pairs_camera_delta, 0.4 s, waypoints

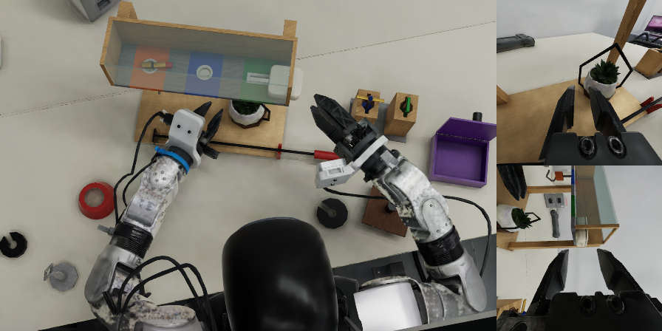R 107 -90 932, -68 -71 20, 1 -28 -96, 40. L -60 -97 1092, 48 -73 49, 87 47 -15, 18. Camera 1085, 0 -27 -96

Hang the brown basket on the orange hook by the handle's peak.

R: position x=+0 y=+0 z=+0 rotation rx=+0.0 ry=+0.0 rz=+0.1 grip=+1 | L: position x=+3 y=-5 z=-6 rotation rx=+1.4 ry=-0.1 rz=+0.5 grip=-1
